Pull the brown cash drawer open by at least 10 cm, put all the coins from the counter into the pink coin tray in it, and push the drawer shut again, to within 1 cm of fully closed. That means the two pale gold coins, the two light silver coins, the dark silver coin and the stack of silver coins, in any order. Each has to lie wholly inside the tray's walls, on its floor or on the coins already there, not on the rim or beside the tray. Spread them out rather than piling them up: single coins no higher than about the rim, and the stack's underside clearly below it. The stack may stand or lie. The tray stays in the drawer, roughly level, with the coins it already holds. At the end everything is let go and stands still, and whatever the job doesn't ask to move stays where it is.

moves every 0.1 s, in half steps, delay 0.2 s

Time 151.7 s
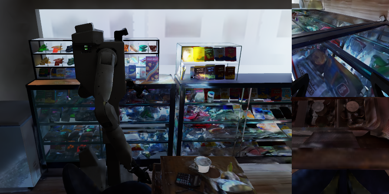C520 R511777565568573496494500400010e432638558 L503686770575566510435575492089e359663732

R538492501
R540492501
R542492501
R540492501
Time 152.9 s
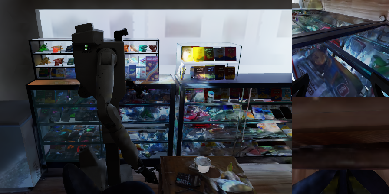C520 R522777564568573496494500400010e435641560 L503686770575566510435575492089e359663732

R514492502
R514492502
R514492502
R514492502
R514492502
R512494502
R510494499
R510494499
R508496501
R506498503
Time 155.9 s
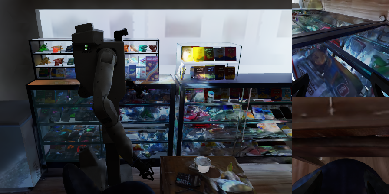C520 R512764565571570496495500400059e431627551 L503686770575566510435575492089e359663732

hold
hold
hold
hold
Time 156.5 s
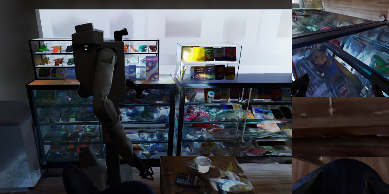C520 R512764565571571496495500400059e431627551 L503686770575566510435575492089e359663732

done
